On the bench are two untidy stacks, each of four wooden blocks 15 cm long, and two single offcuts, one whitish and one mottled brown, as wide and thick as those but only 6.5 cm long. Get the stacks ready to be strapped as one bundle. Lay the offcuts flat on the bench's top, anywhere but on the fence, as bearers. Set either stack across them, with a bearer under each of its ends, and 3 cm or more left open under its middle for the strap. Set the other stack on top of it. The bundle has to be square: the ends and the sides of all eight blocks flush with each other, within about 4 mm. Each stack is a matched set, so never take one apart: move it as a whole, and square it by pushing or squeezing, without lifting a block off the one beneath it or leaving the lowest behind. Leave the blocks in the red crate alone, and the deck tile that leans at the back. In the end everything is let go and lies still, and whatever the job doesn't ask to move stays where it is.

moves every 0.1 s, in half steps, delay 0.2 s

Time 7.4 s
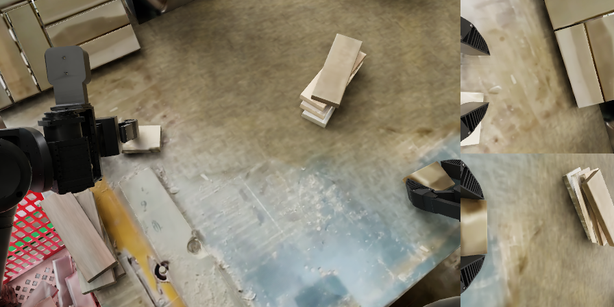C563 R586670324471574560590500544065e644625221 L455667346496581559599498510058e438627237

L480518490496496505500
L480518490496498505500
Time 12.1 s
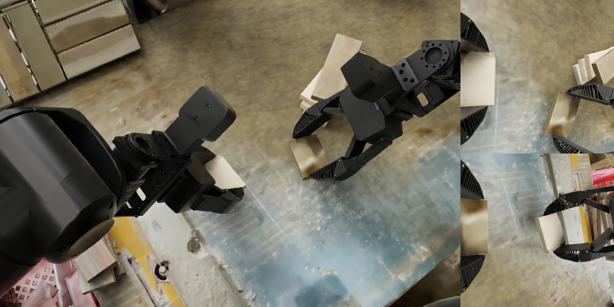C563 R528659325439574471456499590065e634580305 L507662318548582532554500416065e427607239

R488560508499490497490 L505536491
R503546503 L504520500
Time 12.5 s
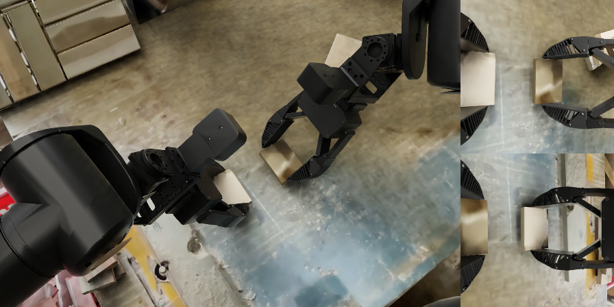C563 R525668326443574464448501585065e625579312 L508669316548582530553500415065e427609238

R499506502502500501518 L503504499501500498518
R500502500500500500515 L500502500500500500514
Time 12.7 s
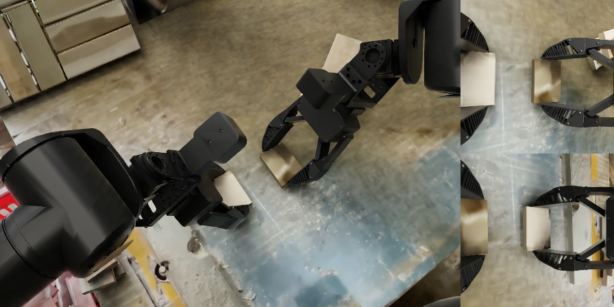C563 R525670326443574465447500585072e624579313 L508670316549582530553500415072e427610238

R502500501501500498507 L503500499500500500506
hold
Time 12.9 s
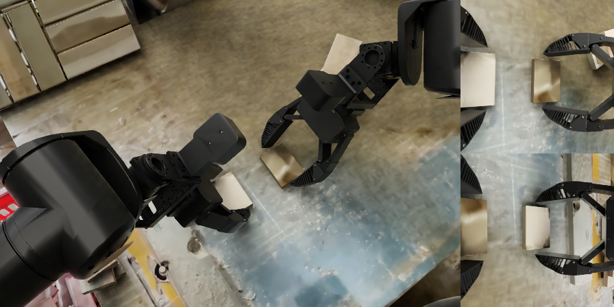C563 R525670326443574465448500585081e624580313 L508670316549582530553500415081e427610238

L504500500
hold
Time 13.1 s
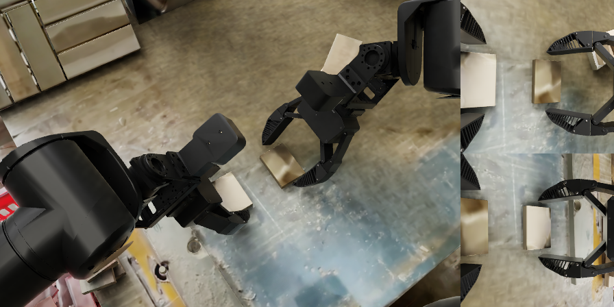C563 R525670326443575465447500585083e624579313 L508670316548582530553500415082e427610238

hold
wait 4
R500492500 L500484500
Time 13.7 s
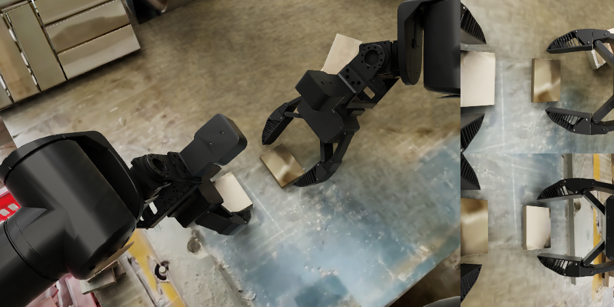C563 R525670326443575465447500585083e624579312 L508670316549582530553500415082e427610238

R500484500 L500468500
R499460502 L497428503
R497442501 L496398500502496501500
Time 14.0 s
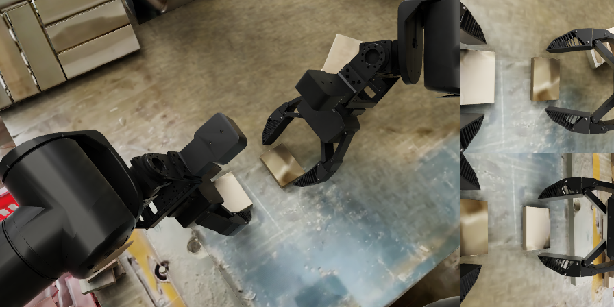C563 R525668326444575465447500585083e625579312 L509667316549582530553499415082e427608238

R500424511502498501500 L471402487506470500512
R506414517504496500500 L448424468506448500512
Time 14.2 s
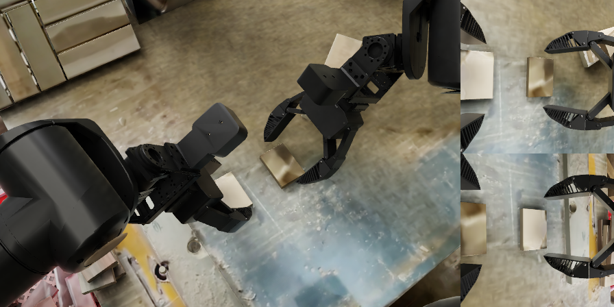C563 R525663326444575465447501585083e627577311 L508658315548582530554499416082e427606239

R522430544510488495511 L430466446503436499510
R536454563514478490511 L418484440505424498505e445506403
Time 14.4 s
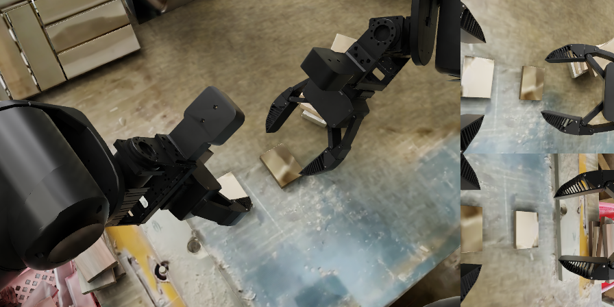C563 R526655327446576464446501584083e628575309 L505651313543582539566501425089e426607237

R545482579516478487509 L403498428504412500500e438504379
R548498584516478487500 L397512417500406500500e447512373
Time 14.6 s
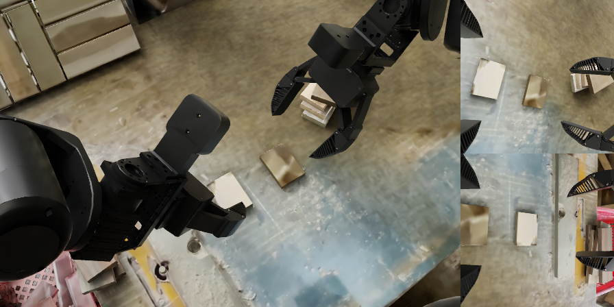C563 R532649335454581463437499578092e627573310 L498647309533579552583502445094e421609228

R550508583516476487500 L401520410498410499500e464518380
R551510581516476485500 L417522414498420499500e479520401
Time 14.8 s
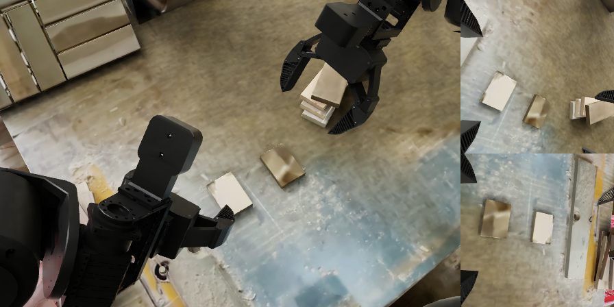C563 R536649341459584464432498573095e624572311 L490647305519578560594502467094e418610220

R551508581516478485500 L438516426501432498500
R551506581516478487500 L442512433501434498500
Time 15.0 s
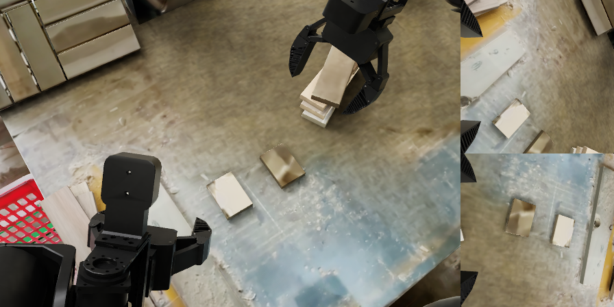C563 R543650351470589466423498564095e619572314 L478649295495578563600502505094e415613208

R544508570513480488500 L443512436501438496500
R535508560511484489500 L444510443503442499500
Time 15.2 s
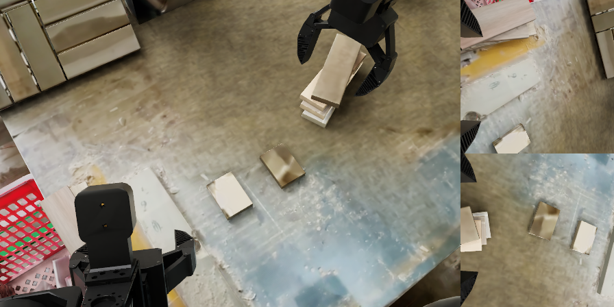C563 R547651357475592468419499558095e616572316 L473650290484577561597501524094e414611204

R523504541507488494500 L448504455503454503500e484316565
R514502525505494498500 L444502460502458505500e502324573
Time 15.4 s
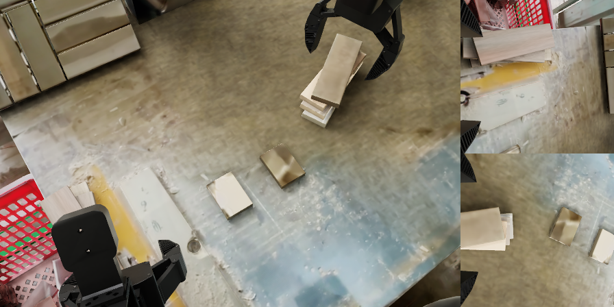C563 R551651363482594470415500553095e612573318 L470651286477578559592498539094e412603205

R507502511 L447502470500470506500e507372550
L456498479499484508500e507424522
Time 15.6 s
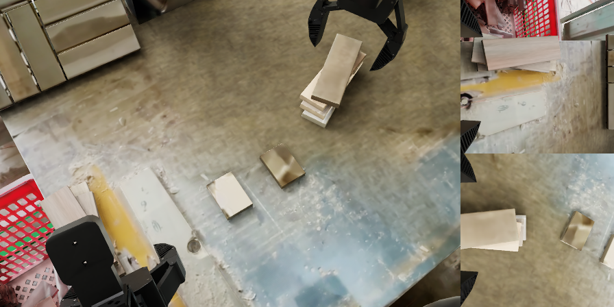C563 R553652366483595472414500551095e610574319 L467652282469578555586498551094e411588212

L483496494500496504500
hold
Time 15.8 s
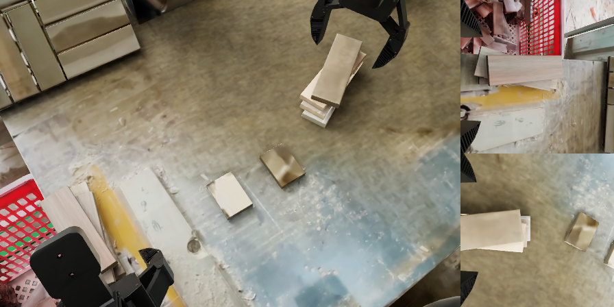C563 R553652367483595472414500551095e610574319 L464651281465577553584500555094e412583214

hold
hold
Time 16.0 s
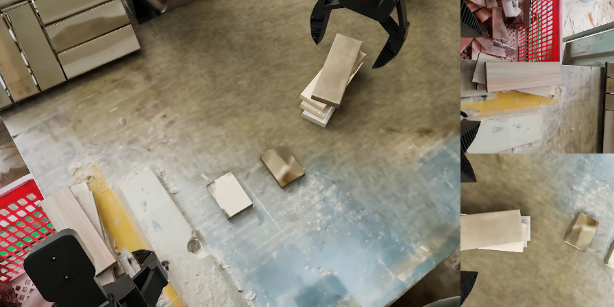C563 R553652367483595472414500551095e610574319 L463651281465577554584500555094e412581214

hold
R495512492 L496510505
R489524483 L491522512
R482548463 L481546523
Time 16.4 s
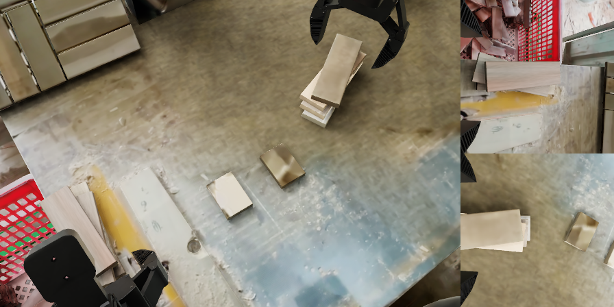C563 R552652366483595472414499550095e610574319 L463652281465577554584499555094e412582214

R474568450499502497500 L475564533499502502500e504510517
R475566446 L473566533e506508519
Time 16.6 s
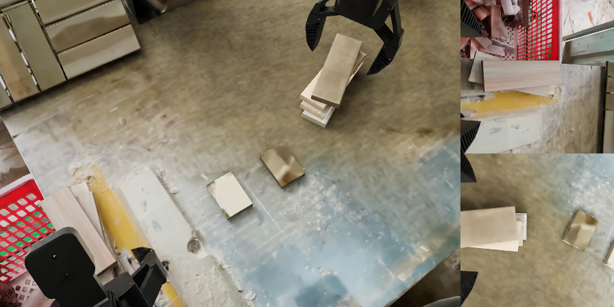C563 R549659362483595473414499551095e610575319 L461657285466576555584499554094e412583215

R480556452 L475556527
R487540465 L482540519
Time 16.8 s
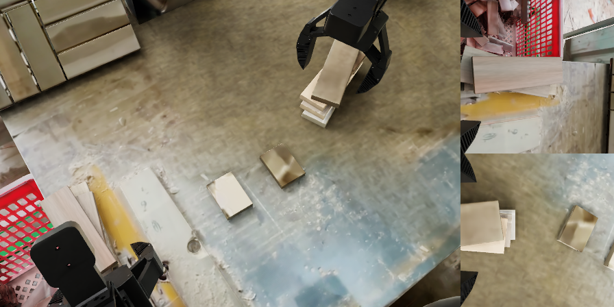C563 R546665357483595473414500551095e611575319 L459664288466576555584500554094e413584217

R494530476 L489528513
R498516489500502500460 L495514509500502500460
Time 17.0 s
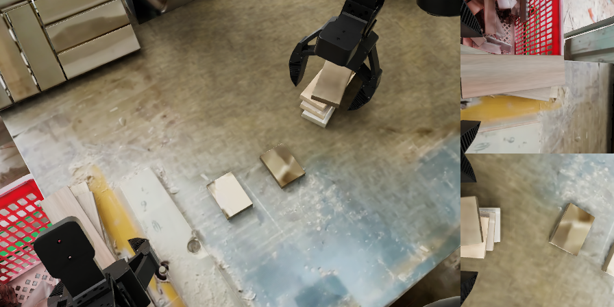C563 R545668354484595472414500551095e611576319 L458667290465576554584500554094e413585218

R502508494500502500460 L497506503500502500460
R503500499500500500460 L496502499500500500460e504486508
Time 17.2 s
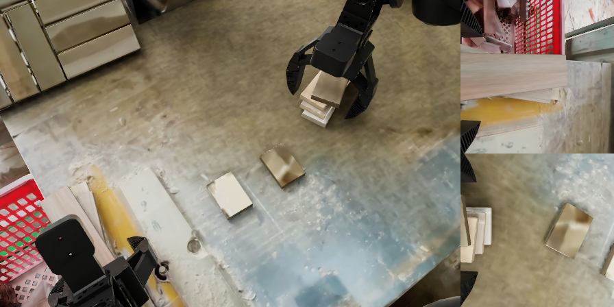C563 R544670353483595472414500551082e611576319 L457668290466577555585500553082e413586218

R502498501500500500464 L496500500500498500464e504482512
R502500501500500500480 L500498500500500500479
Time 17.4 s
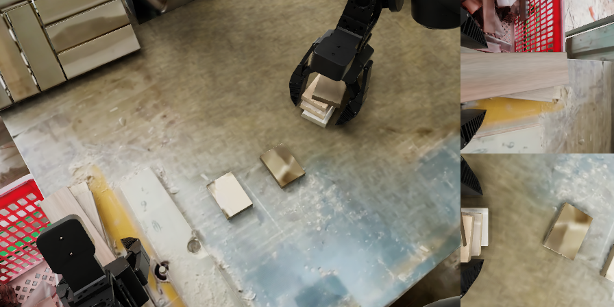C563 R544670353483595472414500551053e611576319 L457669290466577554585500553054e413585219

R502500501500500500489 L500500500500500500489
R502500501500500500540 L500500500500500500539
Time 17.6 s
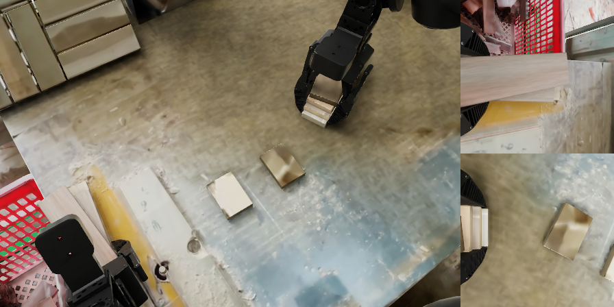C563 R544670353483595472414500551047e611576319 L457669290466577554585500553049e413584220

R502500501500500500540 L500500500500500500539
R508500512500500500533 L493500512500500500532e506478513
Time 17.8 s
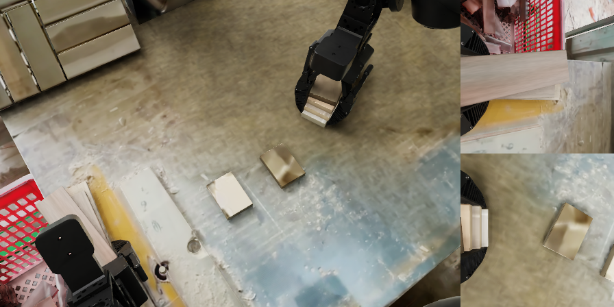C563 R544670353483595472414500551054e611576319 L457669290466577554585500553055e413584220

R515500523500500500515 L485500522500500500515e506476513
R530500552 L464496551
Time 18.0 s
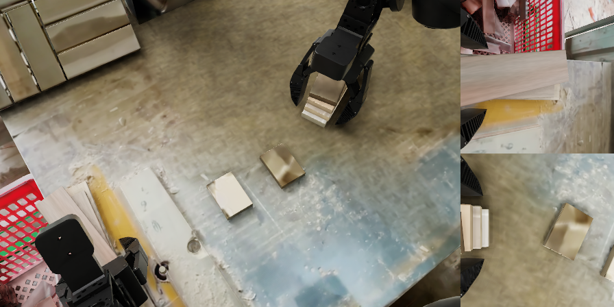C563 R545670354483595472414500551084e611577319 L457669291466577554585500553083e414583220

R541500573 L453498570
R549502587 L447492585
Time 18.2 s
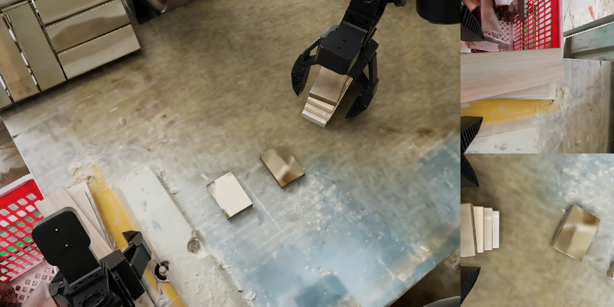C563 R549670360483594472414500551088e609579320 L453669297467577554585500553088e414580222

R550504585 L447492585
R536504563 L460494562e502502507
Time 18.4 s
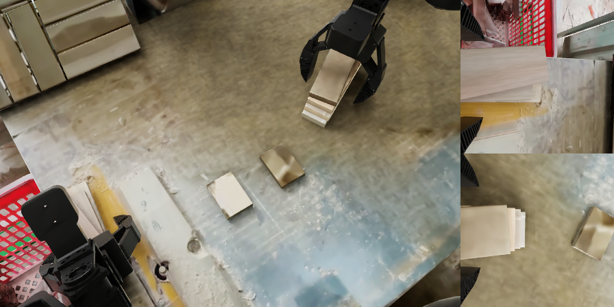C563 R553670367483594472414500550088e605582321 L449669303467577554585500553088e415579223

R525506541 L473494539e499508502
R508504520500502500460 L487500517500498500460
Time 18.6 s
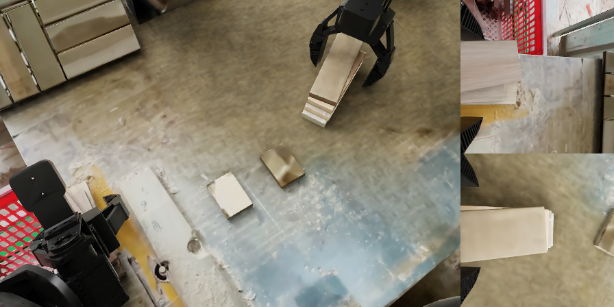C563 R558670374483595472414500551088e599589323 L444669311466577555585500553088e415579224

R500506506500502500460 L493500506500498500460
R498502499500500500460 L499500502500500500460
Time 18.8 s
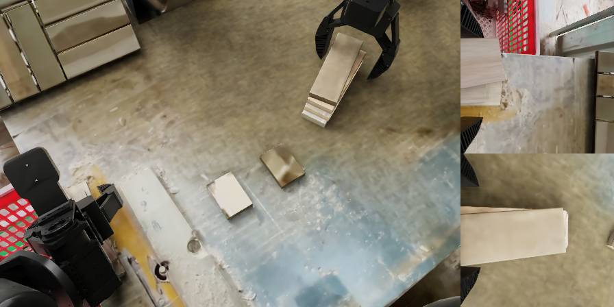C563 R559670376483595472414500552073e597591323 L443669312465577554584500553074e415579224

R496500499500500500474 L500500500500500500472
R498500499500500500488 L500500500500500500486
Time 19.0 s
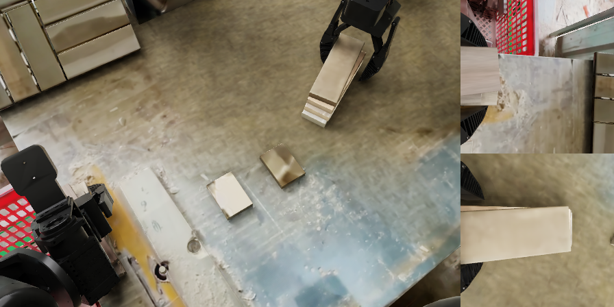C563 R559670376483595472414500552049e596591323 L443669312466577554585500553049e415579224

R498500499500500500491 L500500500500500500491
R498500499500500500517 L500500500500500500517
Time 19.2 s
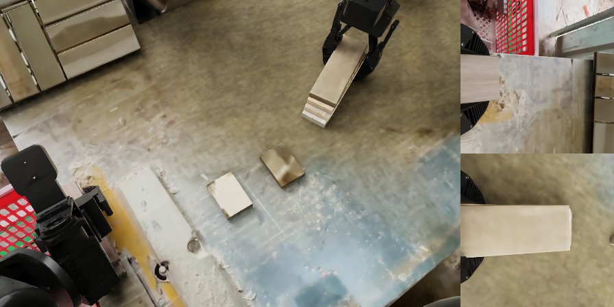C563 R559670376483595472414500552047e596591323 L443669312466577554585500553047e415579224

R500500500500500500517 L500500500500500500517
R495500492500500500514 L508500490500500500514
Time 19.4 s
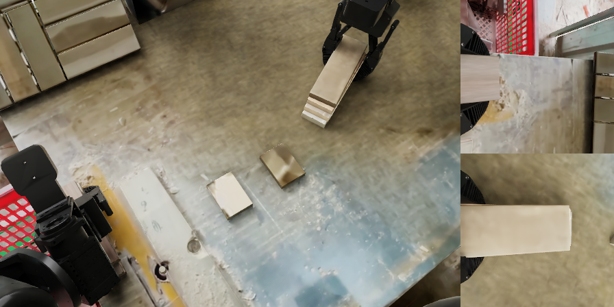C563 R558670376483595472414500552049e596591323 L443669312466577554585500553049e415579224

R489500483500500500506 L514500480500500500506
R479496464 L527500457
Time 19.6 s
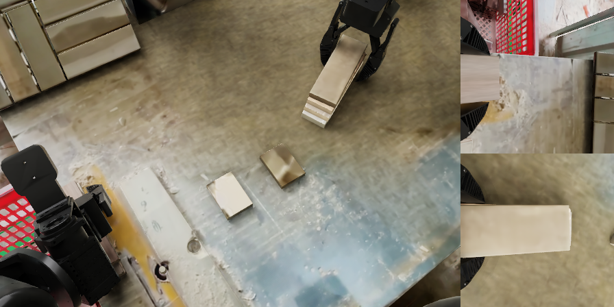C563 R558671375483595473415500552063e598589323 L444668311465576554585500553062e415579223

R471496451 L536502439
R474496456 L532504448
